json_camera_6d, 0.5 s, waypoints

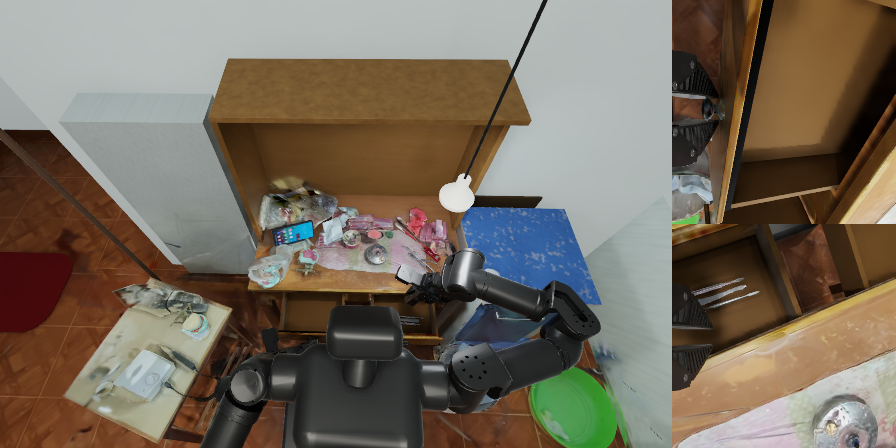R 260 255 1236, -20 35 91, 42 -81 40, 14. L -84 435 1270, 53 -2 85, 81 -30 -51, 20. Camera 1230, -2 -54 -84
{"right": {"position": [0.260, 0.255, 1.236], "rotation": [-0.885, -0.466, -0.019, 0.419, -0.813, 0.404], "gripper": 0.014}, "left": {"position": [-0.084, 0.435, 1.270], "rotation": [-0.262, -0.955, 0.139, 0.808, -0.296, -0.509], "gripper": 0.020}}

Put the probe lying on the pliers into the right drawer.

{"right": {"position": [0.338, 0.139, 1.302], "rotation": [-0.669, -0.733, 0.122, 0.742, -0.649, 0.166], "gripper": 0.015}, "left": {"position": [-0.084, 0.435, 1.270], "rotation": [-0.262, -0.955, 0.140, 0.808, -0.297, -0.509], "gripper": 0.006}}
